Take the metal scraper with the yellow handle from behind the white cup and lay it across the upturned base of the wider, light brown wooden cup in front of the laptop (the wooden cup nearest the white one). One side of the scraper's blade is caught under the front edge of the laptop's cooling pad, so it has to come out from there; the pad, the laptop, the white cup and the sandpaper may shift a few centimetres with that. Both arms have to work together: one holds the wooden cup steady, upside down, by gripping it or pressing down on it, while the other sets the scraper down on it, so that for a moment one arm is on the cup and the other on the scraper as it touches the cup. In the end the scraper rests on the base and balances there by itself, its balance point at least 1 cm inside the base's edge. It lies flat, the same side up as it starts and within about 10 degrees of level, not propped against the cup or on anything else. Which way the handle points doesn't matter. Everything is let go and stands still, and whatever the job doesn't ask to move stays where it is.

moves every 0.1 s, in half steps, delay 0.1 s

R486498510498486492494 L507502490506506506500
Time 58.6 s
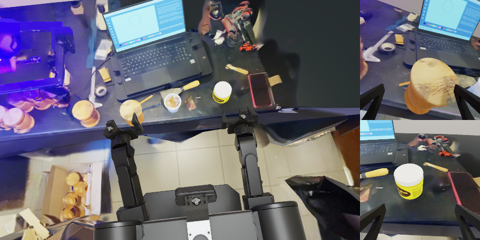C573 R549790350488537592599499513099e576785233 L433786340489535593593472521099e446788219

R476490522499474483494 L512504482511510512500
R476488530501468477490 L512518470510512514500
R478482538501468477493 L512520470508514513500
R474484536500470478490 L509520475509514515500
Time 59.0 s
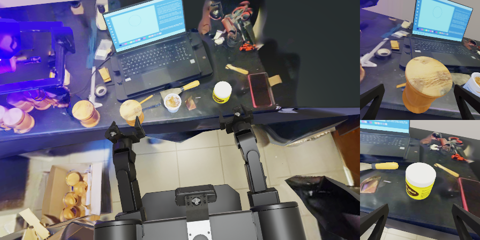C573 R543790352475542587593486534087e583783239 L436786336495524597597478511099e444787213

R473486535500470478493 L509524479509512515500
R474486533500468478490 L506538483506512516500
R475488534500468478493 L504544486507512514500e460488481
R477488535500470478490 L498552492507512514500
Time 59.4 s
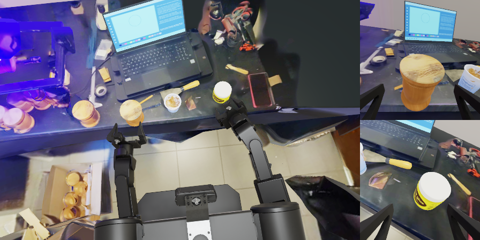C573 R536789357462549579579473555073e590779252 L438788333501512599599487500099e438785208

R474488536499470480494 L498558492505514515500
R475488534499470480490 L496560495505512515500
R479488536500470478494 L496558495506512516500
R477490535498470477491 L497544498501508510500
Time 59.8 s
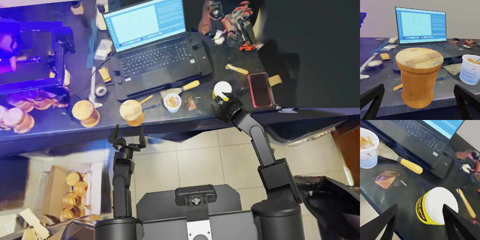C573 R529788361452556567559464572060e595773266 L439795332510503600600498490099e432783208

R477492535498470477494 L496528499495502504500
R476492537500470478491 L498506503
R480496537500470478494 L498502503
R480498537498470477492 L498502503
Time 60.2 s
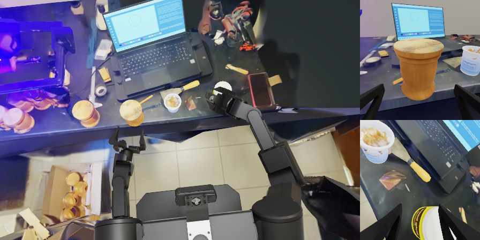C573 R522788366446565553533458585048e595765281 L439799332510505599599499490099e430783208

R482500538498472477495 L498502503
R481504540498472477494
R476508537498472477500
R470514538498472477500
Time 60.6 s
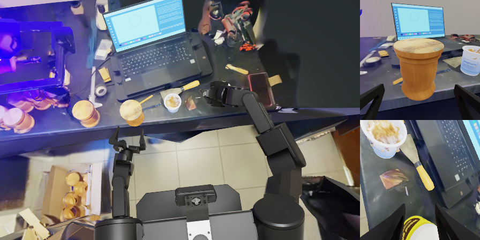C573 R518791371448575540506457590040e592756296 L438799332510505599599499490099e430783208

R458516535498470482500
R458520532498472482500
R468520527498478482500
R474516521497482486500
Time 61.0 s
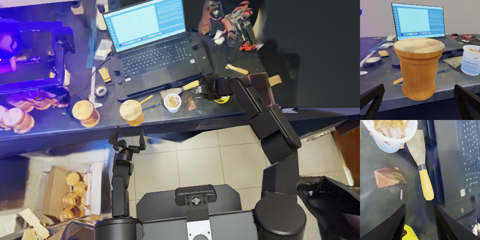C573 R512796376451583528482459589040e585746308 L438799332510505599599499490099e430783208

R482506517500490493500
R485502516500492493500
R484502514500490493500
R477498516502490494500
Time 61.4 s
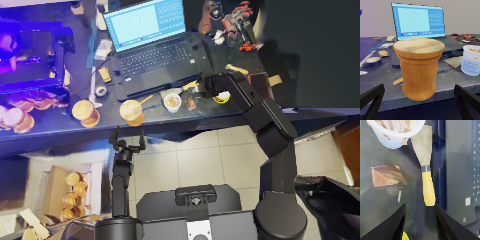C573 R510799378454586523473462588040e580741313 L438799332510505599599499490099e430783208

R479496515501490496500
R482498512501490496500
R485498516502492494500
R483496515502492494500
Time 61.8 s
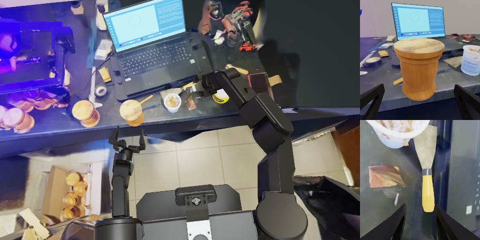C573 R508801379456588519465464587040e576737317 L438799332510505599599499490099e430783208

R482492512
R486488510
R490488508
R491488506
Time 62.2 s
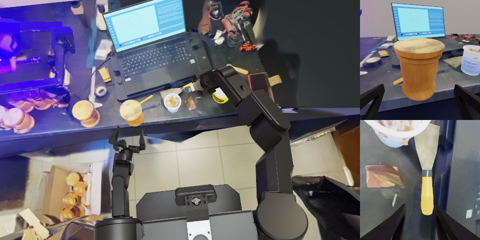C573 R507801380457589518463464586040e572735319 L438799332510505599599499490099e430783210

R490488508
R490488505
R491488506
R490490505
R491490503
R492490505
R491490503
R491490503
R491490503
R485506512502500501495 L502502518
R480524520502502501495 L503504535
R482538520 L507502545
R489540517 L508504543
R496534517 L510510535
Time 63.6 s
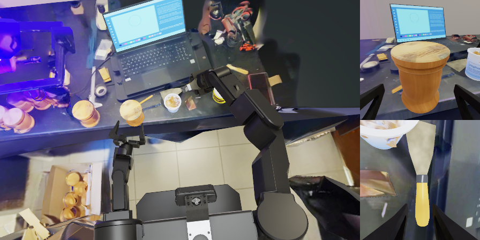C573 R503808383456588519464463586035e566734320 L438799340511504599599501489099e429784215

R499526516 L511512531
R498514511 L510508518
R497512508 L509506515
R495512511 L511506517
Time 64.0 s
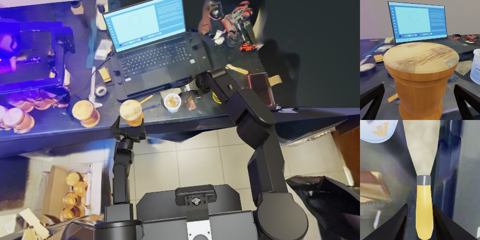C573 R503812385457588519464464586035e560734321 L438800344511504599599501489099e429785221

R493512510 L511506519
R494508506 L510502514
R494506501 L508504510
R500500500 L500500500500500500500
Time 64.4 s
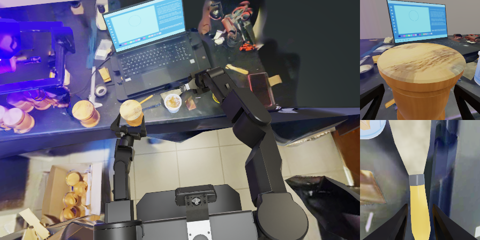C573 R502813386457588520464463586035e557732322 L439800347511505599599501489099e430785223

R500500500 L500500500
hold
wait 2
R497502498 L505502508
R498504499 L509502515
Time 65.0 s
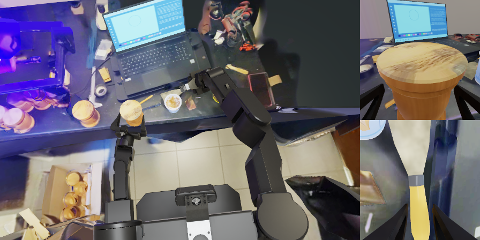C573 R503813386457588520464463586035e557732322 L439801347511505599599501489099e430785224

R498504499500500500494 L510502518
R499506497500500500494 L512502515
R498506496500500500488 L510504507499500497494
R498504499500500500488 L506504502498500499494
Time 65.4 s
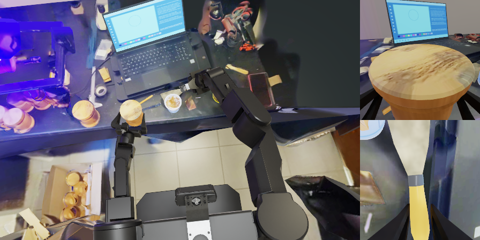C573 R503813386457588520465463586025e557732322 L439801350511505599599501489097e430785226

R497500501500498500488 L507502500499500497488
R498502499500498500488 L507500500501500498488
R498504496498500499494 L507500500501500498488
R498506496498500499494 L507502500499500497488
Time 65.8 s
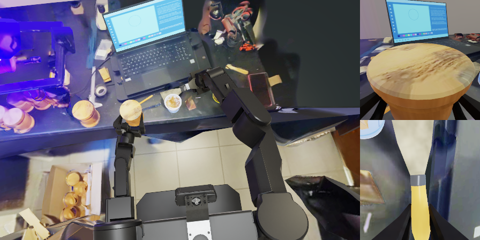C573 R503813386457588520464463586024e557732322 L439801350511505599599501489079e430785226

R498504496500500500494 L507502500498500499488
R498506496498500499504 L507502500501500498488
R497502498 L506500502501500498494
R497502498 L507502500498500499494
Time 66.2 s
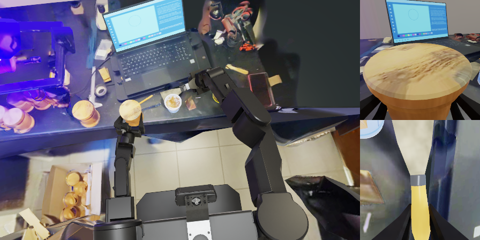C573 R503813387457588520465463586024e557732322 L439801350511505599599501489077e430785226

R503506492 L507502500499500497494
R505506489 L507502500501500498504
R508496491 L506502502
R510488492 L506504499
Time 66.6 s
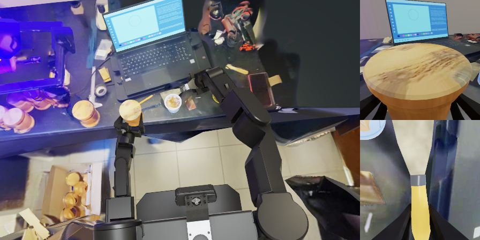C573 R502812386459589520462463585024e558732322 L439801350511505599599501489077e430785226

R515478495 L506506499
R512468500 L506504499
R495448511 L506504502
R483430522 L504504501
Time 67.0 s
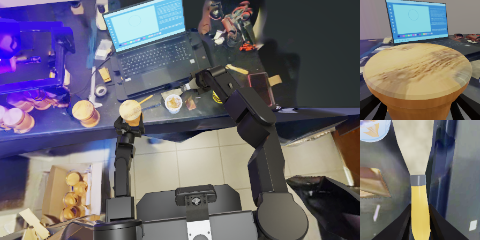C573 R504809384459590518462466586024e561732322 L439801350511504599599501489077e430785226

R485440526504502505500 L506504502
R478426526506502506500 L507506500
R470426506 L507504500
R462416507503498507500 L506504499
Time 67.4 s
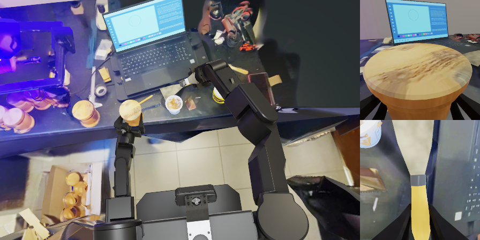C573 R502800386461590518464467587024e562729323 L439801350511504599599502489077e430785226

R452410504506500506500 L507504500
R448414495506502506500 L507504500
R434418484503498509500 L507504500
R448446485503496509500 L506504499
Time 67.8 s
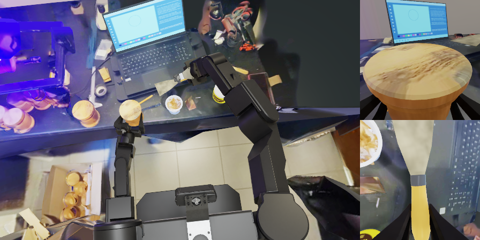C573 R496785386462590521465465587024e562729323 L439801350511504599599502489077e430785226

R445468474502502508500 L507504500
R446476462499508504500 L506504499
R422480444498506511500 L506504499
R436490456498502511500 L506504499
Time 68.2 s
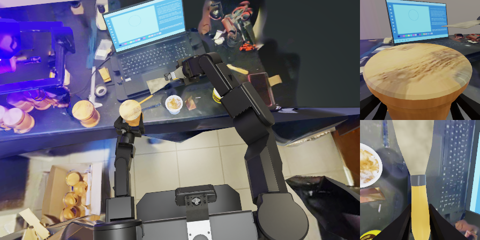C573 R487780381464590525470464588024e559733321 L439801350511504599599501489077e430785226

R442490460499502509500e479534484 L506504499
R450490460499510504500e479536481 L504504501
R435494446499508504500 L504504501
R442498450497502508500 L503504499
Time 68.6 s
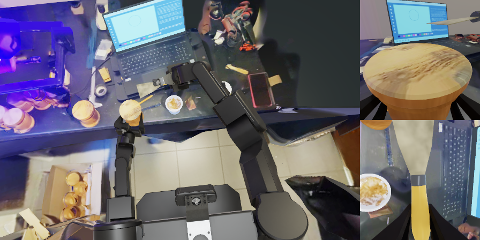C573 R478779374465590527476463590024e554741318 L439801350510504599599501490077e430785226

R443494456499502509500 L503504499
R451490461501508506500 L503504499
R433496445498506506500 L503504499
R421500434497502508500 L503504499
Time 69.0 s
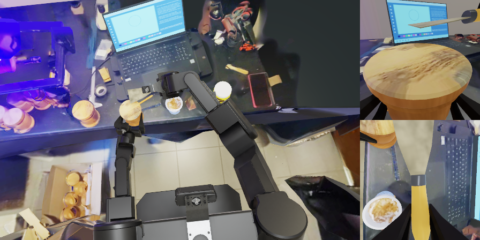C573 R469779366466589529481463591024e548747313 L439801350510504599599501490077e430785226

R430500443497500508500e468518484 L503504499
R445502452e479508491 L503504499
R472506470
R471504471
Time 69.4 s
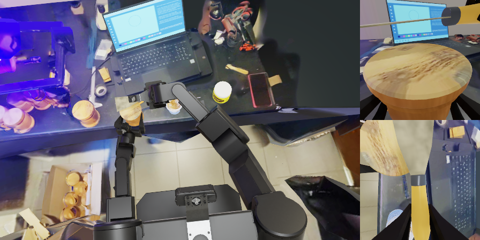C573 R459779359463588529483463591024e542751310 L439801350510504599599501490077e430785226

R467506469
R465506465
R471506471e496494502
R478504479e503490509
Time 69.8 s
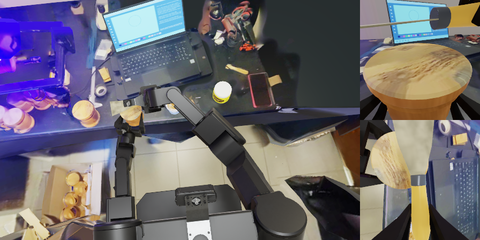C573 R453780354462588528484464592024e540752309 L439801350510504599599501490077e430785226

R489504483
R498496499
R494494498
R490496493
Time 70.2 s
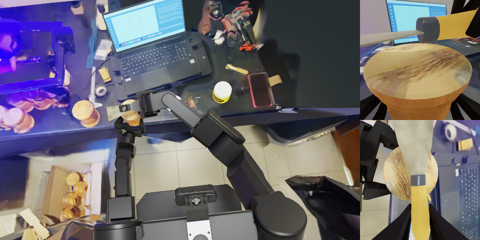C573 R451782351463589527482464592024e539751310 L440801350510504599599501490077e430785226

R492498495e507486512
R493496493e507484512
R500492500
R510490514
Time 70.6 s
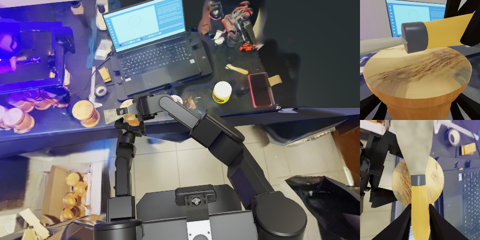C573 R448783348462589526481465592024e538750310 L440801351510504599599501490077e430785227

R510490514
R510492514
R510492514
R508492510
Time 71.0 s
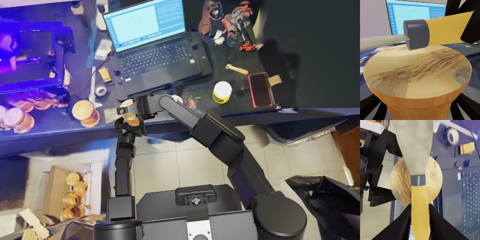C573 R449782349462589527481464592024e539750311 L440801351510504599599501490077e430785227

R505494508
R505492508
R505494508
R505494508
R505494508
R505494508
R505494508
R505494508
R505494508
R506494506
R505496503
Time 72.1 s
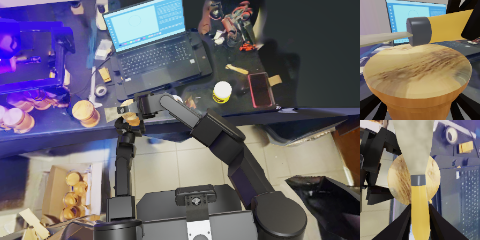C573 R450782350462588528482464591024e539749311 L440801351510504599599501490077e430785227

R502498501
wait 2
R505506503501500498500
R510512507502500497500
R510512507
R510516507
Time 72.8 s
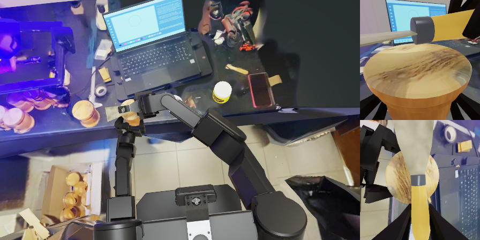C573 R451782351462588528482463591024e540749311 L440801351510504599599501490077e430785227

R507518504501500496500e508484513
R508518503e507482514
R511516505500498493500
R505518503
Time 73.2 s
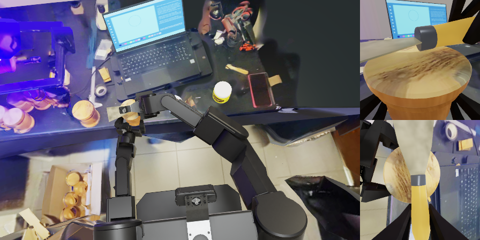C573 R451783352463588529481462591024e541747313 L440801351510504599599501490077e430785227

R503522499
R501522498
R503518499
R504516498
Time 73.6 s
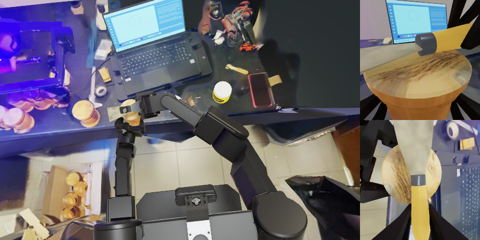C573 R451785352463588529481463591024e541747313 L440801351510504599599501490077e430785227

R502512497
R502512497
R502512497
R502512497
R502512497
R502512497
R502512497
R501510498
R501508498
R503508499
R503508499e504494505
R503506499
R506510499
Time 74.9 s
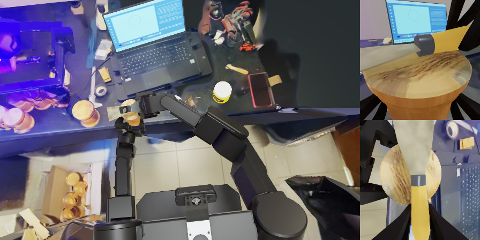C573 R451785352464588530481462590024e541747313 L440801351510504599599501489077e430785227

R507508500
R507508500
R504504498
R501498498
R499498497
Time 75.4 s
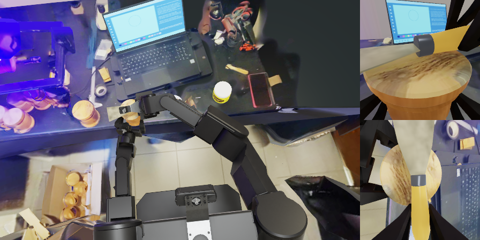C573 R451785352464589529481462591024e541746314 L440801351510504599599501489077e430785227

R497496498
R497496498500500500522
R497498498499500502522
R495496497499498502515e501490506
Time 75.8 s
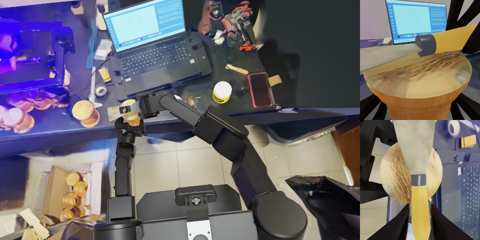C573 R451786352465589529481463591043e541746314 L440801351510504599599501489077e430785227

R493494496e501490506
R497492498
R497494498
R497494498
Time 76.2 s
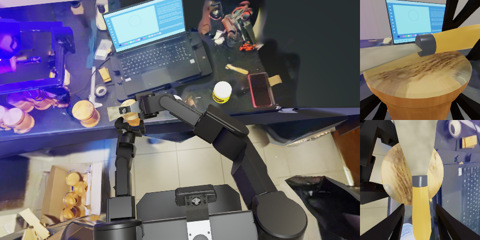C573 R451786352465589529480463591044e541745314 L440801351510504599599501489077e430785227

R498478499501500503507
R503462499501500503507
R514444504501498503509 L500500500500500500523
R524430511501498506506 L500500500500500500523
R540424523505502508500 L499498502500500500516
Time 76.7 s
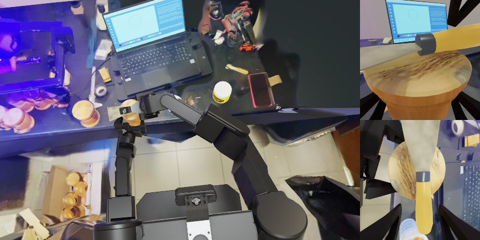C573 R454781351467590527479465591055e544744315 L440801350511504599599501489098e430785226

R551428521505500508500e560470522 L499496502
R532450513503498507500e544468521 L501494503
R538450518507498500500 L498494484
R537450505 L496494469
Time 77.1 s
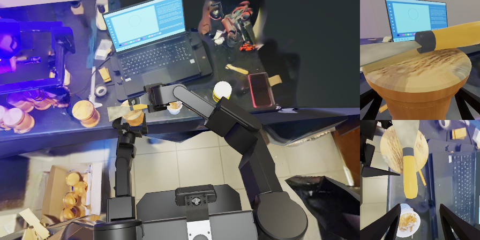C573 R463773355467590528481465592055e552740318 L440802350511505599599501489099e431785225

R528454504504498505500 L495494471
R515466510504500505500 L491484470
R497476501502498504500e511474512 L486474470
R493478500e510470514 L486472467
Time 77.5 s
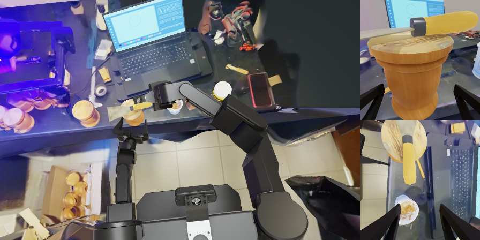C573 R466769355465590527482465592055e556738319 L441803342511506599599501489099e431785219

R501482503504498501500 L487482480
R501488498 L489480488
R499490494 L489476488
R499490494e510482507 L488478485
